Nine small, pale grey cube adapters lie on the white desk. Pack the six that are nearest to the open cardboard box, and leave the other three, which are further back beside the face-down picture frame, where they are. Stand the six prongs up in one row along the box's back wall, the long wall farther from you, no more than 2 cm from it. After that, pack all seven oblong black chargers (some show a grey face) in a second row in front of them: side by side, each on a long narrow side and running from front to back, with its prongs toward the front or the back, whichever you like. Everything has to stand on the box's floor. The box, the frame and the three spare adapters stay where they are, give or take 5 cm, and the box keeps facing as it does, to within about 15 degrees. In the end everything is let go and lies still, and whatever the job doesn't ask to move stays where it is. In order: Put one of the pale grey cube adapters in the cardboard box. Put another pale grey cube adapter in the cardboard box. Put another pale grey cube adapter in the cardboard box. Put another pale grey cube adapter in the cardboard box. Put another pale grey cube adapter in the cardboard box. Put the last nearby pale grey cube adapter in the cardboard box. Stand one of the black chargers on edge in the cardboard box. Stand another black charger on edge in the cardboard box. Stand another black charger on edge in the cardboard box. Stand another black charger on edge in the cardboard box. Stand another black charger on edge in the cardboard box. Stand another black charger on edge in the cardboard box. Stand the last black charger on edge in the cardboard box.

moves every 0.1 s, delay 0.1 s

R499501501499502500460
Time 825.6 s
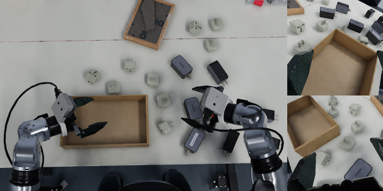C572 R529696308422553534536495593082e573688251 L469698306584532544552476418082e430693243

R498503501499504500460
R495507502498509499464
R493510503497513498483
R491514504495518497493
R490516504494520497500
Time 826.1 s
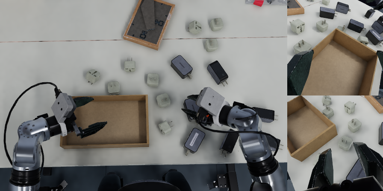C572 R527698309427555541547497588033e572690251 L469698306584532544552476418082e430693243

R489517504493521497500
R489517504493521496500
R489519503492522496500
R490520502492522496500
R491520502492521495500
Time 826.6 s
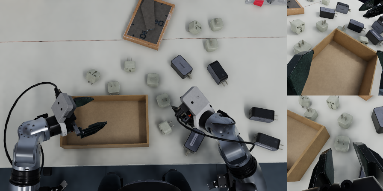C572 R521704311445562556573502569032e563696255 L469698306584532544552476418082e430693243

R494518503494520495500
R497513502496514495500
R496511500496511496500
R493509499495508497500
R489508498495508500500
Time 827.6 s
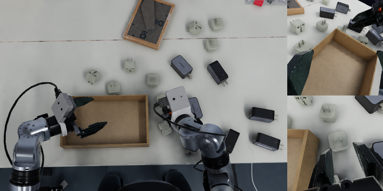C572 R518714313476572565594502534032e547703260 L469698306584532544552476418082e430693243

R495501499
R495499499
R494499499
R493499498
R493499499
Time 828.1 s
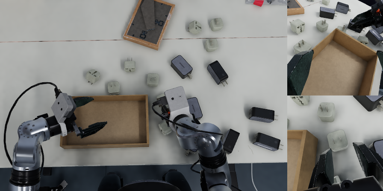C572 R517714314478573565595501531032e546703260 L469698306584532544552476418082e430693243

R495498499
R497499499
hold
hold
hold
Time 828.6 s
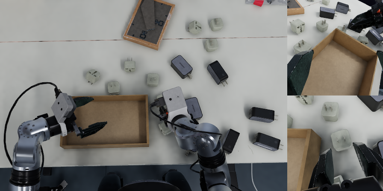C572 R516714313476573564594502533032e546703260 L469698306584532544552476418082e430693243

R500504503
R499507506
R499511510
R498511511499500500500e515492505
R498509511e514491506
R497508508
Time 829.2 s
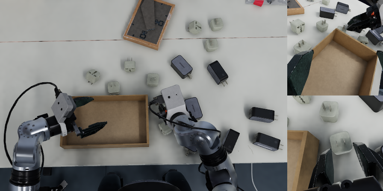C572 R516717316477573564594500534032e549701261 L469698306584532544552476418082e430693243

R495506504
R499504506
R501503508
R501504509
R501504508
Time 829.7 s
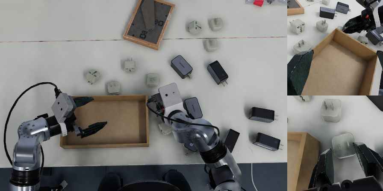C572 R514720318475574563594502535032e551700262 L469698306584532544552476418082e430693243

R502502506
R503499504
R503499503
R503499503
R503499503
R503499502
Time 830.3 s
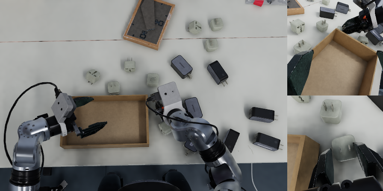C572 R514721319475574563594502535032e551699262 L469698306584532544552476418082e430693243

R502499502
R502499501
hold
hold
hold
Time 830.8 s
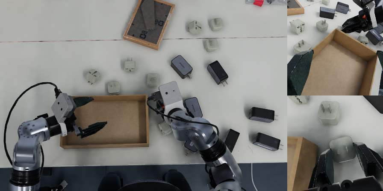C572 R514721319476573564594501534032e551699262 L469698306584532544552476418082e430693243

hold
R499500500500499500475
R499500500500500500475
R500500500500500500487
R500500500500500500494
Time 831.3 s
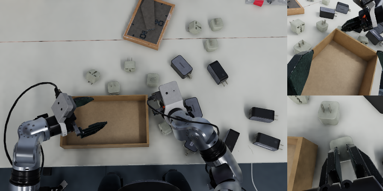C572 R514721319476573563594502534013e551699262 L469698306584532544552476418082e430693243

R500500500500500500494
R500500500500500500494
R500493500
R500486500
R499474500
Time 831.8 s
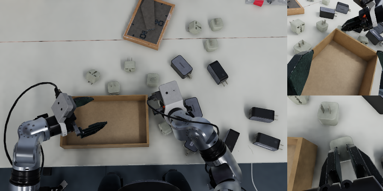C572 R515720320477573564594501534014e551699263 L469698306584532544552476418082e430693243

R497466499500498501490
R494465497498491499490e497484521
R491469495497485498490e506476523
R488482493495480497490
R482492490494477497490
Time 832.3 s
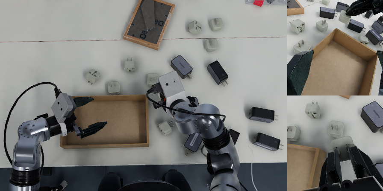C572 R513705320472573562590498543014e550693271 L469698306584532544552476418082e430693243

R483498491494477496490
R486498494495478495490e516471511
R487499495496478495490e518466510
R486499495496478496490
R483500494495478497490
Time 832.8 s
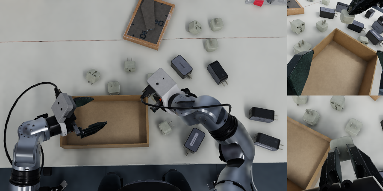C572 R507702318458579545570496571014e555680277 L469698306584532544552476418082e430693243

R485499495495478496490
R487498497496479496490
R488497497497479496490
R488497498497479496490
R489496499497479496490
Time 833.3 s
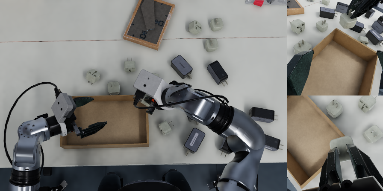C572 R500700315451584525541497591013e555669280 L469698306584532544552476418082e430693243

R489496499497479496490
R489496499497479496490
R489501500497479496490
R489505501498480496490
R493513502499486497490
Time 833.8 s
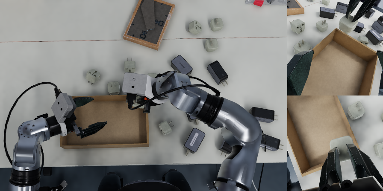C572 R494700312452588503508501600013e550662283 L469698306584532544552476418082e430693243

R497516503500493499490
R500516504
R500514504500499500490
R500507505
R500505506
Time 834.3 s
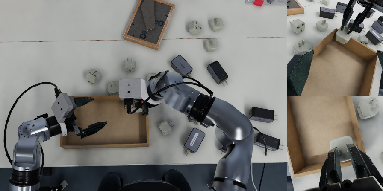C572 R493707312454589496497503600014e547665284 L469698306584532544552476418082e430693243

R501505505
R500506504
R500506505
R500506505
R501505505
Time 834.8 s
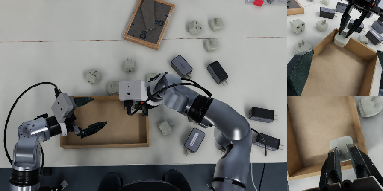C572 R493711312454589496496503600014e547666284 L469698306584532544552476418082e430693243

R501502505
R500499505
R500498505
R500498505
R500498505
R500498505
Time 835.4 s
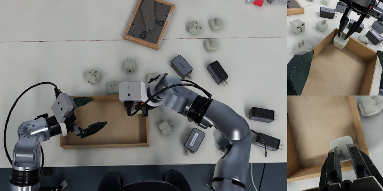C572 R493712312454589496496503600014e547667284 L469698306584532544552476418082e430693243

R500498504
R500497502
R499498501
R500499501
hold
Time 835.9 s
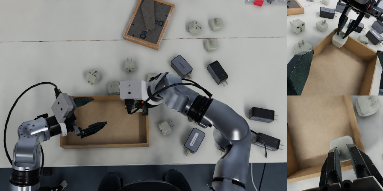C572 R493712313454589497498502600014e547668284 L469698306584532544552476418082e430693243

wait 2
R500503500
R499505500
R499510500500500501490
R500512500
R500512500
R500510500
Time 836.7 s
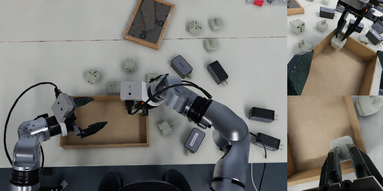C572 R492715313452588497498502600014e547669283 L469698306584532544552476418082e430693243

R501510499
R502511499
R502511499
R502508500
R501505500
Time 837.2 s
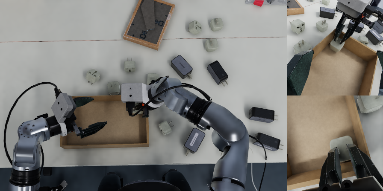C572 R493718313452588498498502600014e546671283 L469698306584532544552476418082e430693243

R501503499
R501503498
R501503498
R500502498
hold
